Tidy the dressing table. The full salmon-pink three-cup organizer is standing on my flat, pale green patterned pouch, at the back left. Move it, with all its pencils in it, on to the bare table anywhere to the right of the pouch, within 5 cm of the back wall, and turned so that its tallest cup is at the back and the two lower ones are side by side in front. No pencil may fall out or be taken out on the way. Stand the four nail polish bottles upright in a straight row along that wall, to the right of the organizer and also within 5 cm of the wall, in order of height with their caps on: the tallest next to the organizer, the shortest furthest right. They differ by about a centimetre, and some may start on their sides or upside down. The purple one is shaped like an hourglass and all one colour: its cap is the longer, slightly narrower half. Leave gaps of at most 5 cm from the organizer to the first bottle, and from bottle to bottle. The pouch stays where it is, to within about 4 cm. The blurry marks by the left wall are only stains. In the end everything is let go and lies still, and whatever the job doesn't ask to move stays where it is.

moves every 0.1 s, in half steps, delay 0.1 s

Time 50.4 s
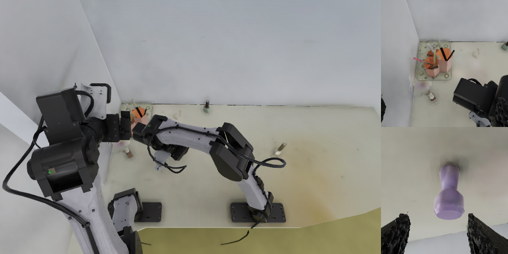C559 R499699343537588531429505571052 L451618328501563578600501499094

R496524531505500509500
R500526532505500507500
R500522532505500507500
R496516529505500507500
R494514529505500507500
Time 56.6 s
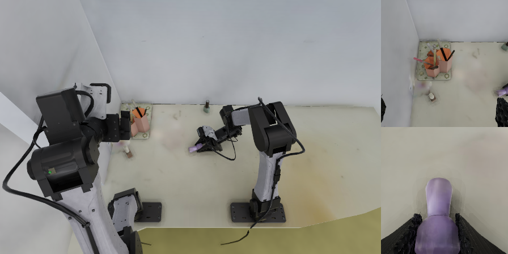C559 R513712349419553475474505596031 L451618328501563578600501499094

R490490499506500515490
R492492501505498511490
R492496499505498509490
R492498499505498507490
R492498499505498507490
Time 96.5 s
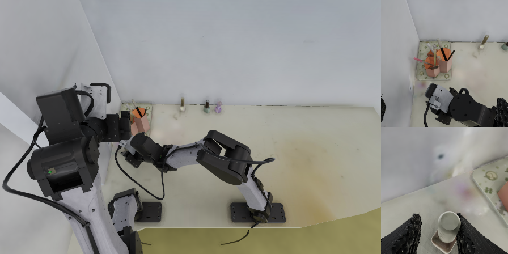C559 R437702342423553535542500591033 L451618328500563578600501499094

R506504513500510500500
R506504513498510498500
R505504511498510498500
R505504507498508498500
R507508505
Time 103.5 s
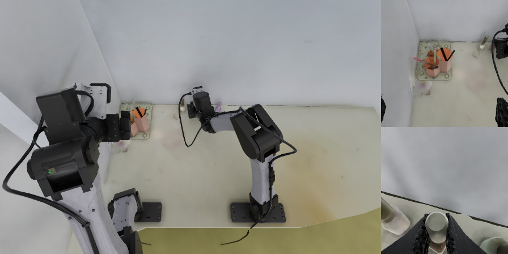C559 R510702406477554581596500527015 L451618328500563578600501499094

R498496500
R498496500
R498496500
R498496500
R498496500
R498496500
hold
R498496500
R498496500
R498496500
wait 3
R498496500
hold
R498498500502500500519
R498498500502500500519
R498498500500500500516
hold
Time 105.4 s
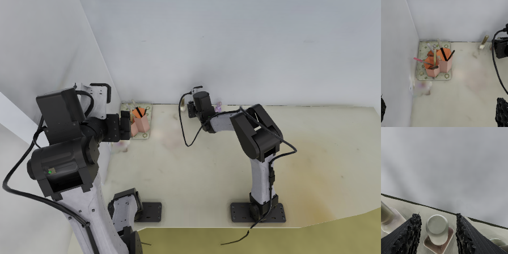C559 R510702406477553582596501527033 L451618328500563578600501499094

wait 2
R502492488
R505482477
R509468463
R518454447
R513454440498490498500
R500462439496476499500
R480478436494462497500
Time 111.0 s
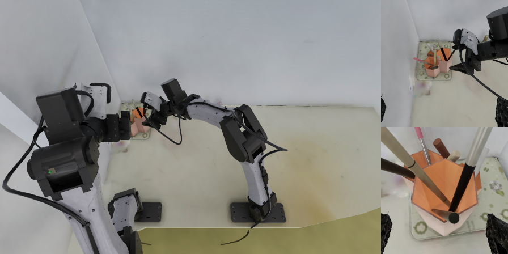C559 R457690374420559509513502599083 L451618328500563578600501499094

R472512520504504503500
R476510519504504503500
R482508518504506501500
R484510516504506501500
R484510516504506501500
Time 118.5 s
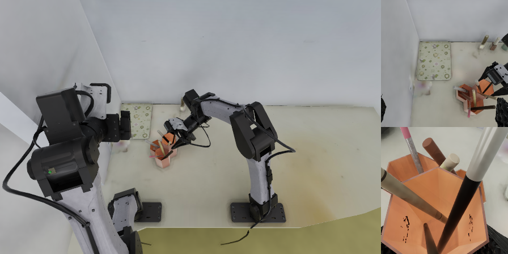C559 R484696346430558458450502587070 L451618328500563578600501499094

R497494504
R493494507503500506500
R493494507
R501484510
R512474517
R525458521
R536444528502500504500
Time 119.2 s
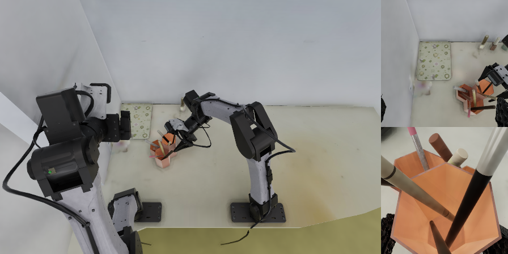C559 R486695346431558457450504586070 L451618328500563578600501499094

R546434530502508504500
R553434523502516502500
R562440512502530498500
R569452507501540496500
R571468505499550492500
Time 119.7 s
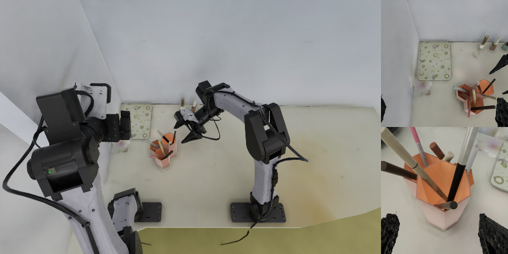C559 R498683348425559469463502593070 L451618328500563578600501499094

R567474522501554490500
R566474530503556490500 L501512504498498498500
R567472536505558489500 L501524508496496497500
R569472534503558490500 L500540514489492495494
R571472531502560488500 L494544519487486496494
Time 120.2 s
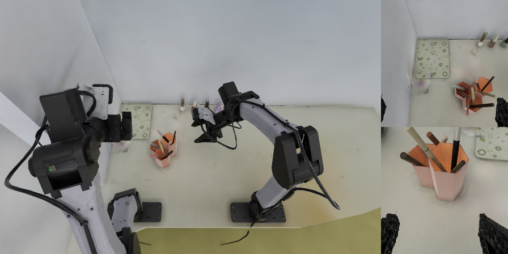C559 R511676348423564492493504600070 L453622329503566575600499497092

R573472533500560488500 L489550526485478496494
R576474531498560488500 L484558530481472494500
R576476531498558488500 L482570536477466491500
R576478527497558488500 L483578542472462489500
R557488521495544491500 L485560538477468491500
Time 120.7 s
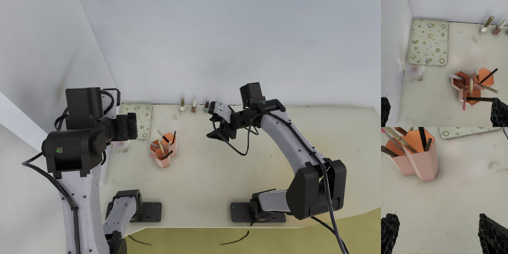C559 R525669351429568519527502596070 L453635333501577564600494506086

R559488517493544491500 L488562536477466491500
R564488514491546489500 L492566535476464489500
R556490515493540491500 L495558527481472490500
R558484515493542491500 L496564531479470491500
R563478516493546491500 L498568534476468489500
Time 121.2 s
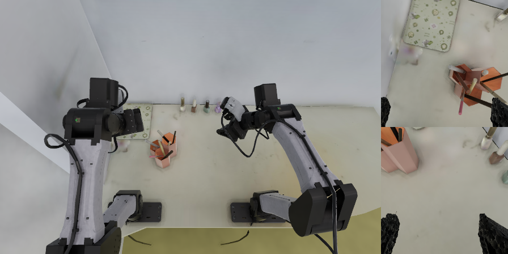C559 R535666351440573532551505586070 L454648339498588548596489525086

R557478519497540492500 L500558528481472490500
R561466520499544492500 L502562528478472489500
R565458522501548492500 L504570530474470487500
R555460523503540494500 L505556522479474491500
R561458522501544494500 L511566523474474487500
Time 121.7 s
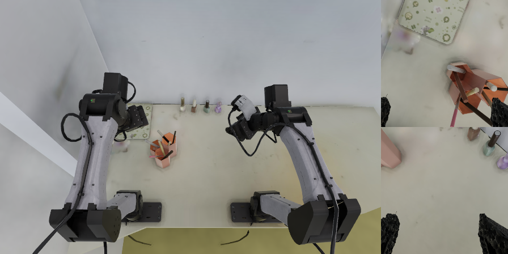C559 R545663351451577541569506572070 L454660345498594533591488540086

R567458522499548492500 L515570522474472483500
R578454524499556490500 L519582520465470480500
R581450522501560490500 L522588515461468477500
R583452520499562490500 L523582509459468477500
R585452519499564490500 L525578503457468477500
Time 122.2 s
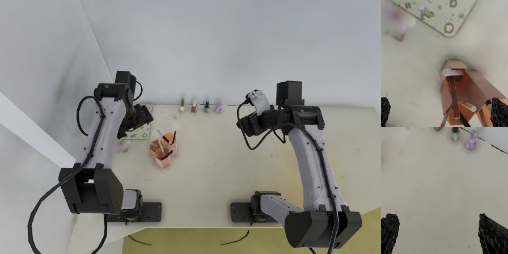C559 R557656352469581550589506546070 L458675351505599512582489557086

R585454519499564490500 L525572493455468476500
R585456517499564490500 L527566487455468476500
R584462512495564493500 L528558484457468475500
R580466508493562493500 L530554486459468475500
R562476510493548493500 L524538485465476480500
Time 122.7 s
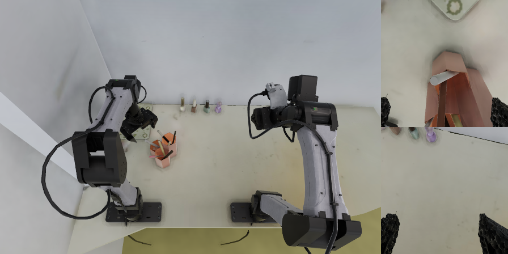C559 R568650351487583554598504517070 L462687351516598492571494570086

R554480509493544493500 L524530485469478480500
R552482510495540495500 L524524485473480481500
R550478512497538494500 L524524485473482481500
R546480512499534494500 L520522485474484485500
R540480515501528492500 L516520486476486487500
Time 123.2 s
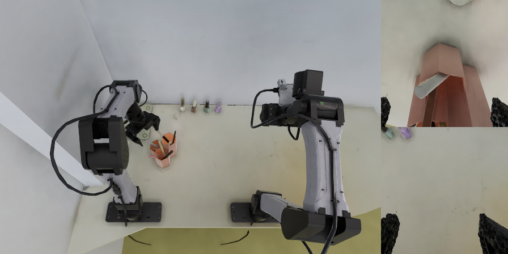C559 R574648349498587549600504496070 L466693351527595482564496577086

R538482515501524494500 L514516484480488488500
R538480517503522494500 L512514486482490488500
R538480517503520494500 L512516484483490490500
R536480518503520494500 L514520480479490491500
R533482518503516494500 L511518478479492493500
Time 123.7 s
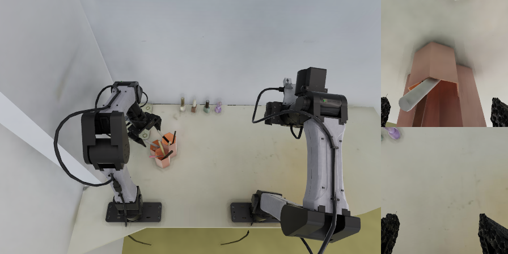C559 R577647348502588547599504488070 L467696353532593481561495579086

R529484521503514492500 L509514475481492492500
R525486521505510491500 L507508475481494494500
R525486521505510493500 L505506473483494496500
R523484521507508493500 L502506471481494496500
R521484522507508493500 L502508471481496496500
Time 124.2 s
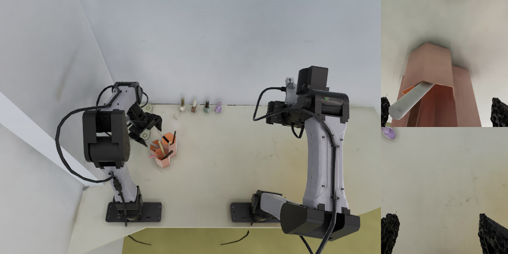C559 R578647348504589546599503486070 L468696353533592481560494580086

R519486520507506493500 L502506471481496496500
R514490518505506495500 L503504473484498498500
R510492515506504497500 L501498478488498500500
R506492513 L500496484494500499500
R501494508 L501498490
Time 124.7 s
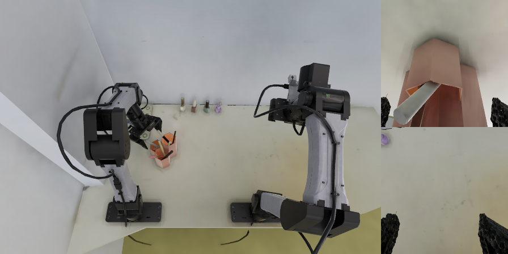C559 R580646350508588548599501483070 L468697350535590475558500581086

R501496504 L499498494
hold
hold
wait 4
L506514497
L509526493
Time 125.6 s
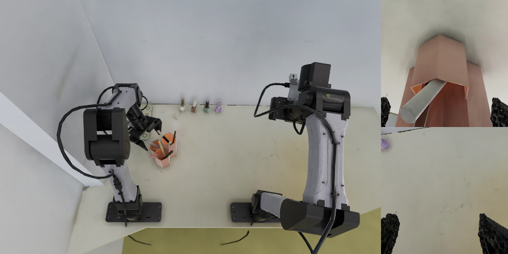C559 R581645350508587548598501483070 L468698348535589472558502581086

L510526497
L511524511508502501500
L512522519512500500500
L514524516510500501500
L514524514508500501500
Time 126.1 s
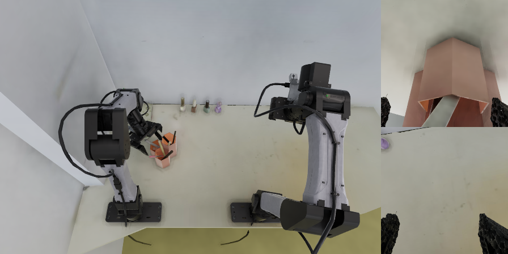C559 R581645350508587548598501482070 L469703345535589471559503581086

L512518519510500501500
L512518519510500501500
L512520515508500501500
L512522515508500501500
L512518515506500501500
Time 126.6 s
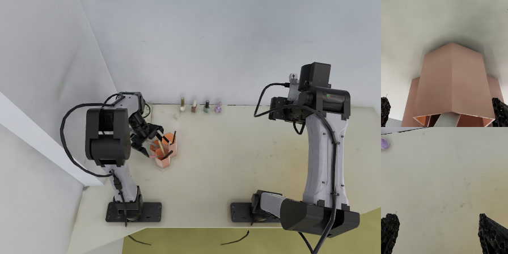C559 R581645350508587548598501482070 L470705345535589472559502581086

L510514517506498501500
L508510517506498501500
L508510515506500501500
L508510515
L508508515
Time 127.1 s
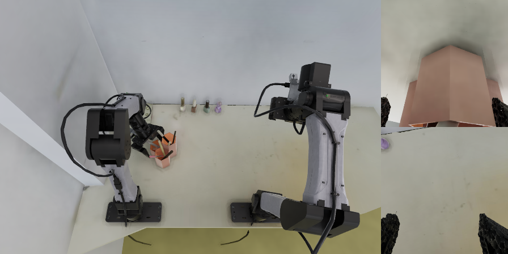C559 R581645350508587548598501482070 L470706345535590473559501581086

L506508513
L503506510
L501504506
hold
hold
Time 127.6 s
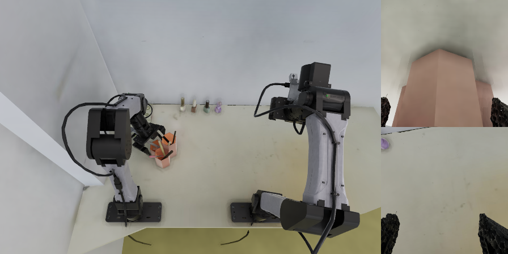C559 R581645350508587548598501482070 L471707347535590475559500581086

hold
hold
hold
L500500500500500500460
L500500500500500500460
L500500500500500500460
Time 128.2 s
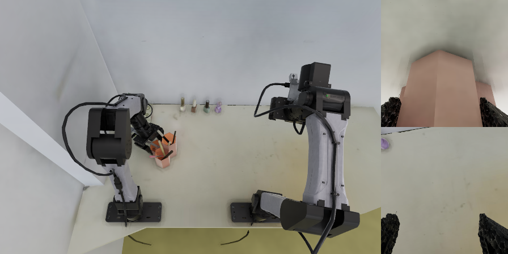C559 R581645350508587548598501482070 L471707347535590475559500581056

L498500500500500500460
L498500500500500500460
L500500500500500500460
L502490498498500498490
L505482495498498496490
L506468499498496496490
L506454503498492496490
L510450517499482496490
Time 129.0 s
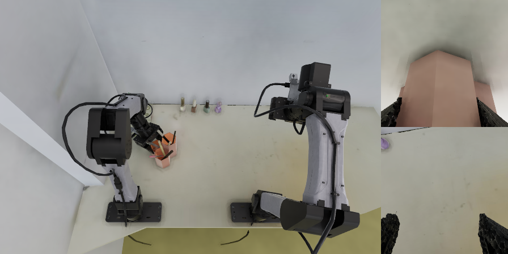C559 R581645350508587548598501482070 L471706348535590475558500581056

L513454525499472494490
L515458536497462492490
L514460551499454492490
L512464565499448492490
L509472571499444492490
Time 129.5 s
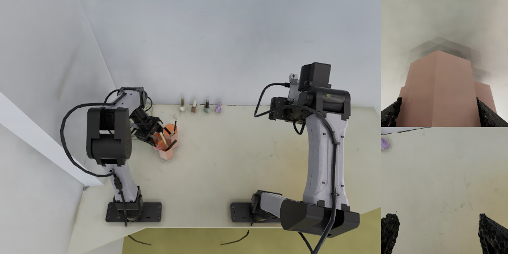C559 R581645350508587549598501482070 L473701356539590483542499591056

L504480582499442492490
L501482591503440492490
L500484599507440491490
L499484603509440493490
L498486609509440493490
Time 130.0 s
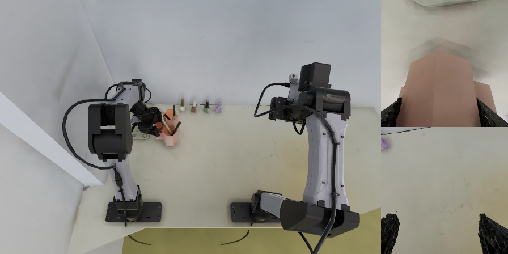C559 R581645350508587549598501482070 L473701369543590495510501600056

L496488613511440493490
L497486587511456493490
L496488581513460492490
L494486577513464492490
L494488581515464494490
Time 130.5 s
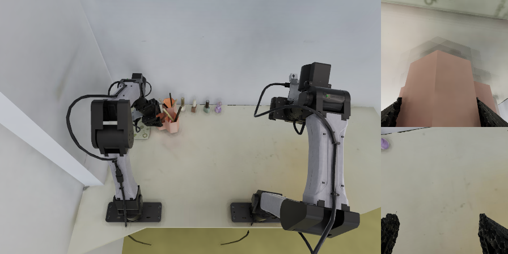C559 R581645350508587549598501482070 L473703381543590507483500599056

L495484571515472494490
L493492555512476497490
L490496546510480499490
L489500540508484501490
L488502536508486501490
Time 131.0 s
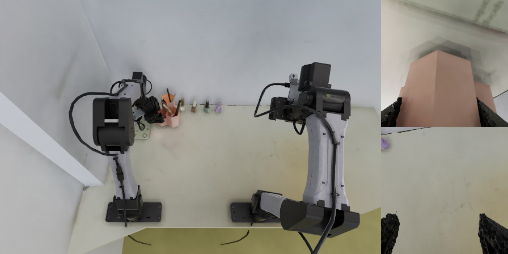C559 R581645350508587548598501482070 L473705386542590512469502595056

L488502530506490503490
L489502524506492503490
L488502518506494503490
L490502515506496503490
L490502513506496503490
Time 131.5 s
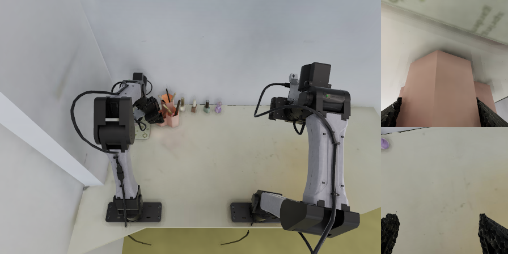C559 R581645350508587548598501482070 L473706387542590513467502594056

L490502513504496503490
L490500513504496503490
L491502511504498501490
L492500513504498501490
L491500511
L491500509
L493500507
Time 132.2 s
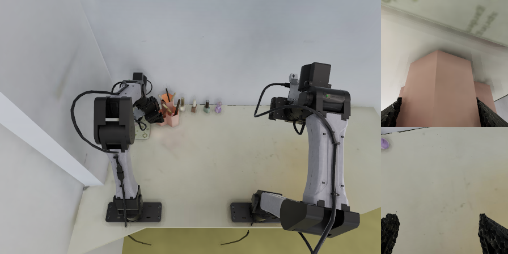C559 R581645350508587548598501482070 L472707388541590514466501594056

L493500505
L495500505
hold
hold
hold
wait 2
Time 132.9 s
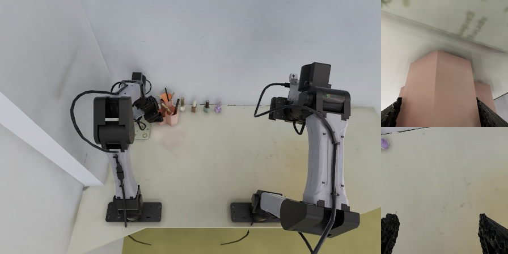C559 R581645350508587548598501482070 L471707389541590515465500594056

hold
hold
L502498500502500500517
L502498500502500500517
L502500498500500500516
hold
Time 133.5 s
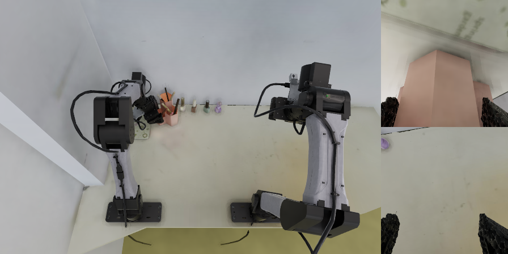C559 R581645350508587548598501482070 L471707389541590515465500594071

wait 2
L497488494
L493476493
L487458492
L483440490
L478416487
L477398479
L479374460
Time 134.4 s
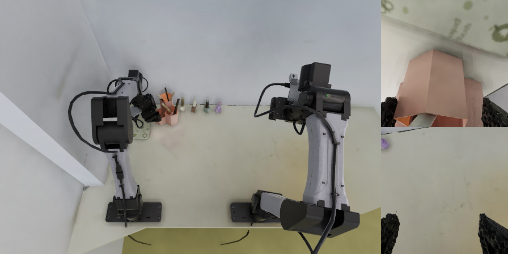C559 R581645350508587548598501482070 L467700389540590515463501593072

L483358444
L487356427
L492360420
L495382426
L496400434496506499500
